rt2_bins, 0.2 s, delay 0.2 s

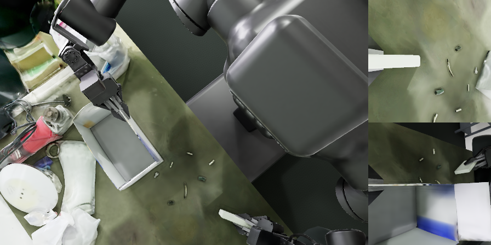R 281 -231 121, 0 77 -64, 100 -5 -6, 3. L 212 215 44, 30 -53 -79, -87 -49 0, 14. Camera 237 -16 871, -10 -12 -99, -78 63 0

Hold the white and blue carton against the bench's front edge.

0 93 118 130 128 128 132 255 145 112 135 128 127 116 255
